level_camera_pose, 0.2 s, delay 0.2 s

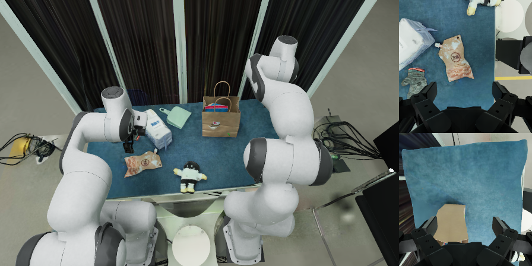R 328 861 727, 0 100 0, 2 0 -100, 85. L -276 912 507, -2 100 -2, 2 -1 -100, 85. Camera 1220, 2 85 52, 100 -2 0
R582715432500600500502500400085 L431728377498600498502499400085

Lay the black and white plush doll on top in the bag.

L433730377498600498507498400085
